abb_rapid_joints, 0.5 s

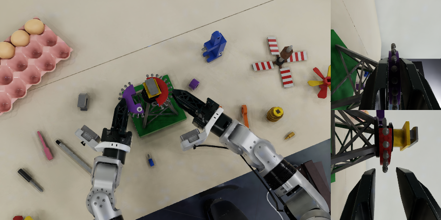R joints -24 -25 17 2 -62 -13 -2, 362 -51 110, 82 57 0, 0 0 100, 23. L joints -28 7 7 8 -94 29 9, 382 66 107, 89 -46 -2, 0 -4 100, 12. Camera 141 53 829, 26 -9 -96, -33 -94 0
T_ROB_R: MoveAbsJ [-23.8,-24.7,16.8,2.3,-62.4,-13.1,-2.3], vmax, fine, tool0;
T_ROB_R: g_MoveTo 23.2;
T_ROB_L: MoveAbsJ [-27.6,6.9,6.7,8.1,-94.2,28.6,9.1], vmax, fine, tool0;
T_ROB_L: g_MoveTo 11.9;

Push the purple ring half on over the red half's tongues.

T_ROB_R: MoveAbsJ [-23.8,-24.7,16.8,2.3,-62.4,-13.1,-2.2], vmax, fine, tool0;
T_ROB_R: g_MoveTo 21.8;
T_ROB_L: MoveAbsJ [-28.0,5.7,6.0,7.2,-93.4,27.2,9.9], vmax, fine, tool0;
T_ROB_L: g_MoveTo 0.0;
